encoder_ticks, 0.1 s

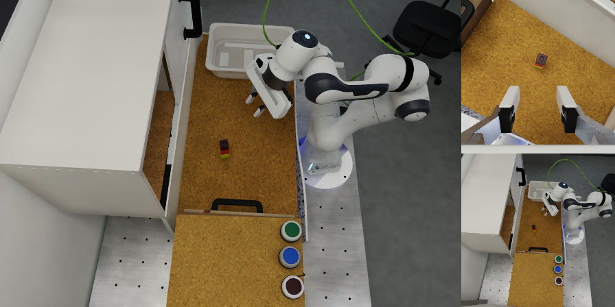R joints 1 -56 7 -132 10 100 20, 311 91 360, 38 10 -92, 51 -85 11, 45. Camera 363 758 1357, 1 -44 -90, -100 -5 1
2062,1415,2131,541,2158,3187,2275,45

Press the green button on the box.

2096,1441,2195,576,2184,3134,2305,46
